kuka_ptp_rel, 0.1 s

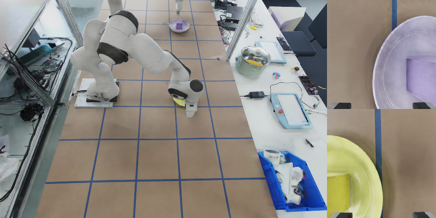R joints -51 36 32 -122 -8 147 30, 533 -512 71, 0 26 -97, -2 -97 -26, 54. L joints 11 33 9 -114 -34 133 91, 545 526 79, -3 -36 -93, 0 -93 36, 54. Camera 335 -1138 1010, 4 53 -85, 100 -3 3

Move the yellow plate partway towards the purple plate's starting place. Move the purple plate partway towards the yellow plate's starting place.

R: PTP_REL {A1 0.06, A2 0.34, A3 -0.09, A4 -0.05, A5 -0.07, A6 0.43, A7 -0.04}
R: GRIP(49.0)
L: PTP_REL {A1 -0.05, A2 0.22, A3 -0.07, A4 0.00, A5 -0.11, A6 0.23, A7 0.01}
L: GRIP(48.6)
